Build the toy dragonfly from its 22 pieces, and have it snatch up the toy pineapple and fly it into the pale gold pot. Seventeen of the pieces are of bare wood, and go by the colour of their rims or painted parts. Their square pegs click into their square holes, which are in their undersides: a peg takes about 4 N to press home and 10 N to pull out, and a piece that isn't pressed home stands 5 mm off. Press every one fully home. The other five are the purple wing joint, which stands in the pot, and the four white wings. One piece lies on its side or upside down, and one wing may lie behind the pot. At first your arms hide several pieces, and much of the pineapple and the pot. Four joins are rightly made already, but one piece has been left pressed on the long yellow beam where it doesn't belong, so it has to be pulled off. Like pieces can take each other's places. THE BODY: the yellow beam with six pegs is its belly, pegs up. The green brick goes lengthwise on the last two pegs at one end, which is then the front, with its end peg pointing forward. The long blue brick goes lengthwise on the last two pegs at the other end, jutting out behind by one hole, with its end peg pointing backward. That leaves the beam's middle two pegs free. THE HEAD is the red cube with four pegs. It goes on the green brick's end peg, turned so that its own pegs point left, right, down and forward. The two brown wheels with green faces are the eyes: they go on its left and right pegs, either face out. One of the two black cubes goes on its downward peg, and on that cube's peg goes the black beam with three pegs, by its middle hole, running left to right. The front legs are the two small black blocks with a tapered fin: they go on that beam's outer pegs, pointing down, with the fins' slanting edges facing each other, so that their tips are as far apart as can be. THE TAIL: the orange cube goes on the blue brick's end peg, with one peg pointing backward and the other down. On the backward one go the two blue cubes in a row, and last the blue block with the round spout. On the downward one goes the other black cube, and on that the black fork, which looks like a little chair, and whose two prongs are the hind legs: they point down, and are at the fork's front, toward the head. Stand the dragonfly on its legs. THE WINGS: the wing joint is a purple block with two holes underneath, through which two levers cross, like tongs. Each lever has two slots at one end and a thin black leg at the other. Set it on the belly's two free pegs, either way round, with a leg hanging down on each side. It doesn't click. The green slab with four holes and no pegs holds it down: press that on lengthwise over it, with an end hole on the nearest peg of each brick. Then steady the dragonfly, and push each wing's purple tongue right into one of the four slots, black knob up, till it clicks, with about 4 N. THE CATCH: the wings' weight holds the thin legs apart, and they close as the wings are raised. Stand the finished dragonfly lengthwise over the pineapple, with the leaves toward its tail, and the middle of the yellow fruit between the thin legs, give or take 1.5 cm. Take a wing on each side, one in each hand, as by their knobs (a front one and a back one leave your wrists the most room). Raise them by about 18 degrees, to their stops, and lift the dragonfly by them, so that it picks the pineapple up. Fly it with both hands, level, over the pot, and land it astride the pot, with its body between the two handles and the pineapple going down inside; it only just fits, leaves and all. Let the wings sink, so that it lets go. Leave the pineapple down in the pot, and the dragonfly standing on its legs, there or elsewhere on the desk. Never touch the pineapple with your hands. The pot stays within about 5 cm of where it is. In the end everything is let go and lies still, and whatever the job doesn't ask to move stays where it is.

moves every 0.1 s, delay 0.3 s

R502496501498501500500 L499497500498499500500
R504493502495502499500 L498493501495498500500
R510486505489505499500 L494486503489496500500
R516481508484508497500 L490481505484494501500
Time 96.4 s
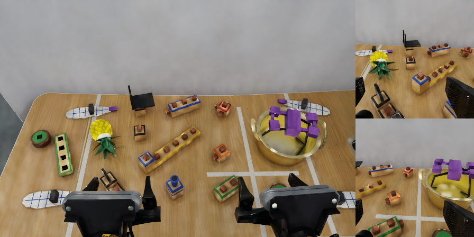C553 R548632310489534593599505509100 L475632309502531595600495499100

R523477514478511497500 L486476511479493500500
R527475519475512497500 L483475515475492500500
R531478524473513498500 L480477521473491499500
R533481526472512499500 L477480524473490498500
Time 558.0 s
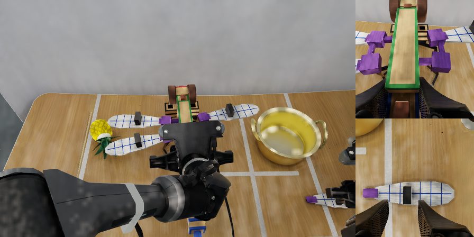C553 R600656309499596527600501499037 L509638333495564577600499507031

R502514505
R502509504
R502506503
R501504502
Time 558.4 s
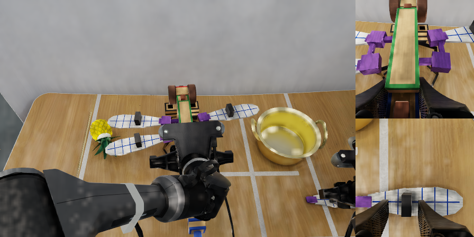C553 R600662311499596527600501499037 L509638333495564577600499507031

R501504502
R501504502
R501504502
R501503501500499499463
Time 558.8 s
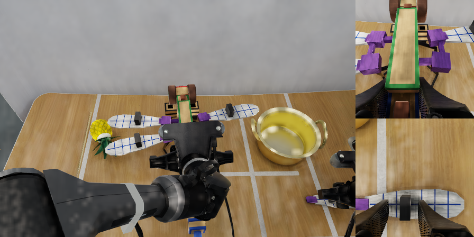C553 R600663312499596528600501499037 L509638333495564577600499507031

R500501501500499500463
R500501500500500500479
R500500500500500500489
R500500500500500500489
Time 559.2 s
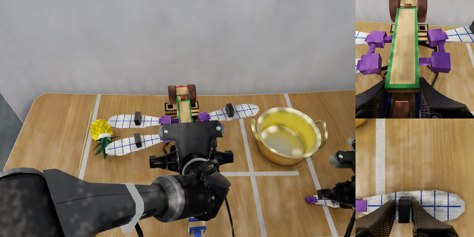C553 R600664312500596528600501499016 L509638333495564577600499507031

R500500500500500500489
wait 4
R500497500
R500494500
R500488501
R501482501
R500472507500498498490
R498466512500496498490
R490459524499494496490
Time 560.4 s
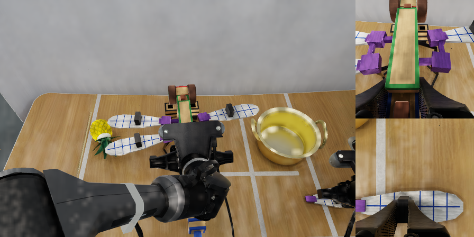C553 R600663313499596528600501499012 L509638333495564577600499507031

R484455532498492494490
R472455540497492493490
R464456543497494493490
R451463540498499495490
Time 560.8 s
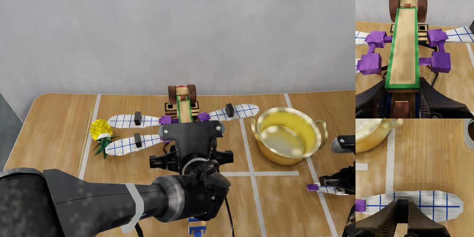C553 R598654319500596528600498505012 L509638333495564577600499507031

R443469535499503496490
R434476526501508499490
R429479520503510501490
R429481512504512503490
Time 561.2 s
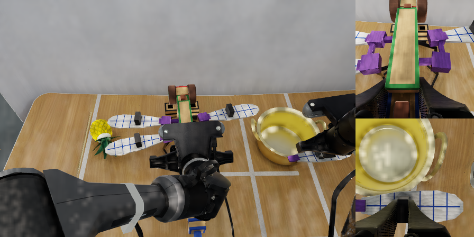C553 R584642333503597524599493513012 L509638333495564577600499507031

R431481507505512504490
R445483502505511503490
R456485500504509502490
R473488500503506501490
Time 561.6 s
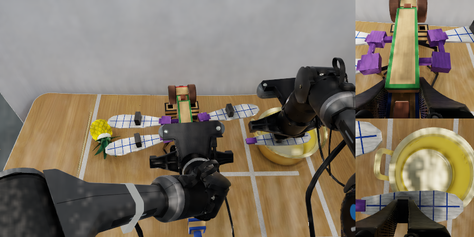C553 R559638340504597525600495505012 L509638333495564577600499507031

R484490500503504500490
R493491501
R497492501
R500492501
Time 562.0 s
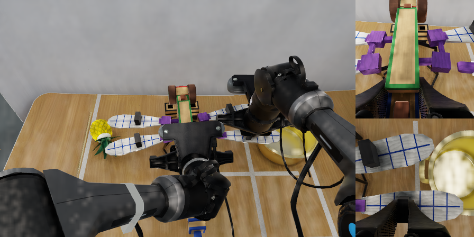C553 R544636340502596527600498497012 L509638333495564577600499507031

R503493501
R504493501
R504493501
R503493501
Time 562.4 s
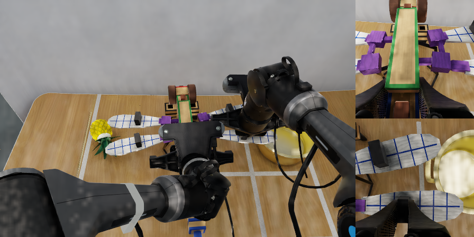C553 R542636340503596527600498496012 L509638333495564577600499507031

R502495501
R501497501
hold
hold
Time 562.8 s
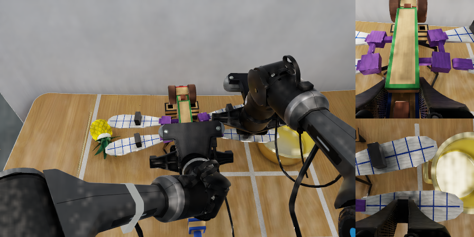C553 R542634341504596528600497495012 L509638333495564577600499507031

hold
R500500499
R499500498
R499500498
R499501498
R499502498
R499502498
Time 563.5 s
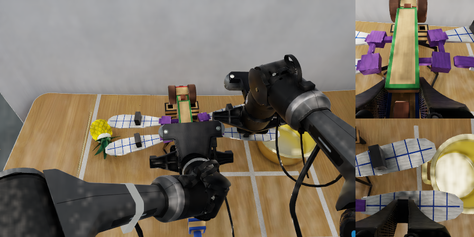C553 R543633341504596529600497495012 L509638333495564577600499507031

R500502498
R500502498
R500502498
R500502498
R500502498
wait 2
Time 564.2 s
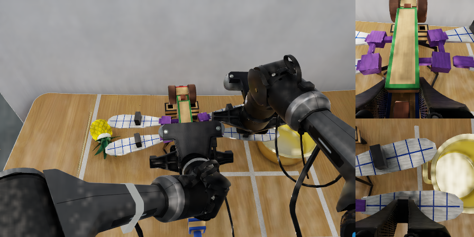C553 R542633341504596529600497495012 L509638333495564577600499507031

hold
hold
R499500501
R498500501
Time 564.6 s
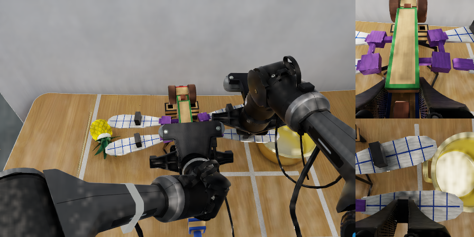C553 R542634340504596528600497495012 L509638333495564577600499507031

R497500501
R496500501
R496500502
R495500502
R495499502
R496499502
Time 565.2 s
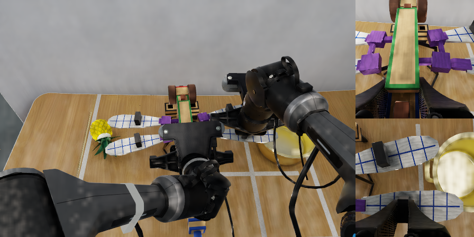C553 R541634340504596529600497495012 L509638333495564577600499507031

R497500502
R498500502
R498500502
R498500503
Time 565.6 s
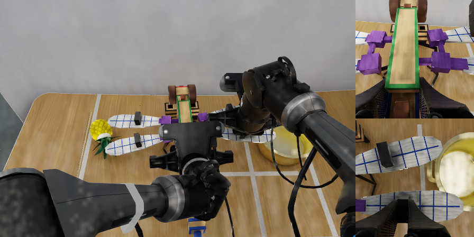C553 R540634340504596529600497495012 L509638333495564577600499507031

R498500502
R498500502
R499500502
hold
hold
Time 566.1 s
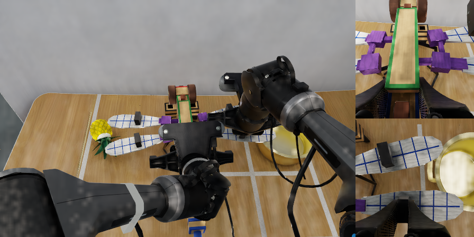C553 R540634340505596529600497495012 L509638333495564577600499507031

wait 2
R498500500499500500490
R496501499
R494501499
R493501499
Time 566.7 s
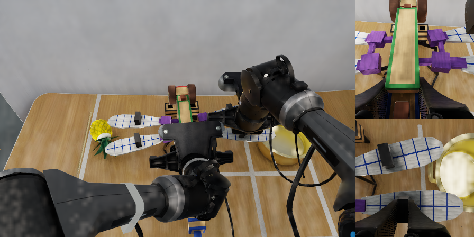C553 R540634340505596528600497495012 L509638333495564577600499507031

R492500500500501501490 L503500500500501499490
R491500501 L505499500500502499490
R488499501500500503490 L510499500500504498490
R485499501501500504490 L515499499500506497490
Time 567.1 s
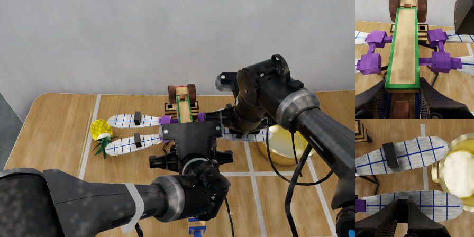C553 R538634340504596528600497495012 L509638333494564577600500508031

R486498502501499503490 L517499499500507497490
R485498502 L518499499500507497490
R488498502501498503490 L518499499500507497490
R492499502501498503490 L518499499500507497490
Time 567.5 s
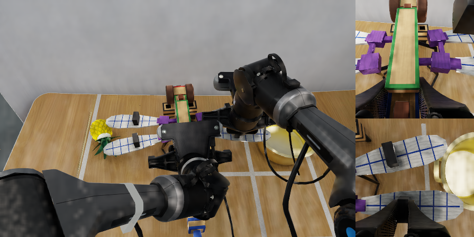C553 R537634340505596527600497495012 L508638333494564577600499509031

R493500501501499504490 L517499499500507497490
R494500501501500506490 L517499499500507497490
R493500500501501505490 L517499499500507497490
R493499499501502504490 L515499499499506498490
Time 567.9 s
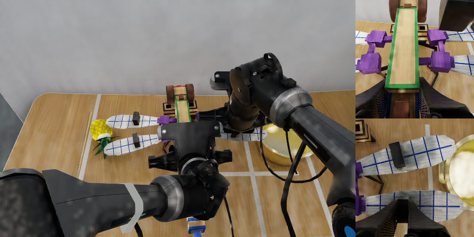C553 R535634341504596527600497496012 L508638333494564577600499509031

R491498500502502502490 L513499499499505498490
R491498500502502501490 L513499499499505498490
R491498501502500502490 L512499499500505498490
R490498502502498503490 L511499499500504498490
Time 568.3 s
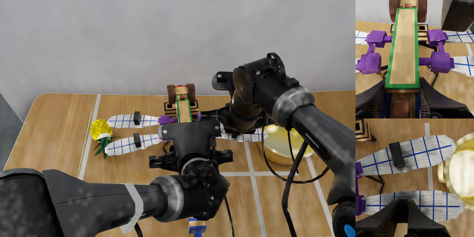C553 R536634341503596527600499494012 L509638333495563577600498508031

R496499502502497501490 L500500500500499499490
R502499500501498498490 L491500500500495501490
R501499500501498499520 L492500500500496501490
R500499500501498499520 L493500500500496501490
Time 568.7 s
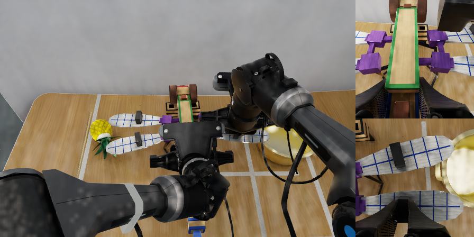C553 R537634340505596526600497493012 L509638333496564577600499506031

R500499500501498500515 L492500501500496501490
L488500501500494501490
L487500501500494501490
L487500501500494501490
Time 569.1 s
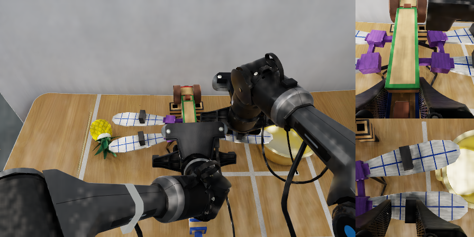C553 R537634340505596526600497494030 L511638333498564577600498504031

L488500501500494501490
L488500501500494501490
L489501501500495502490
L490501501500496502490
